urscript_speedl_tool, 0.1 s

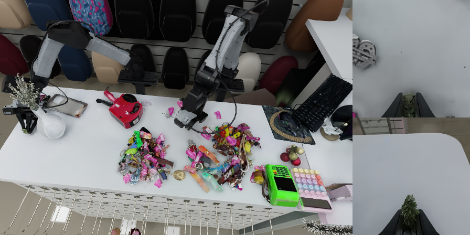R -590 722 423, 1 43 -91, -100 6 1, 15. L 82 722 456, -21 94 -27, -77 0 64, 12. Camera 748, 3 82 57, 100 -4 0

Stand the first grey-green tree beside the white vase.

speedl(in_tool([-0.056, -0.002, 0.022, 0.03, 0.01, 0.00]), a=5) # right
rq_move(255) # right
speedl(in_tool([-0.003, 0.002, -0.001, 0.00, 0.00, 0.00]), a=5) # left
rq_move(255) # left
